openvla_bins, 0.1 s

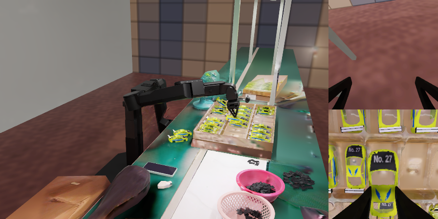R 447 31 1821, 22 94 25, -35 32 -88, 35. L 431 268 2309, 82 58 -3, -34 44 -83, 99. Base. Camera 815, 0 -94 -34

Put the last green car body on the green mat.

117 130 130 129 124 128 0 128 128 128 128 128 128 253 128 128 128
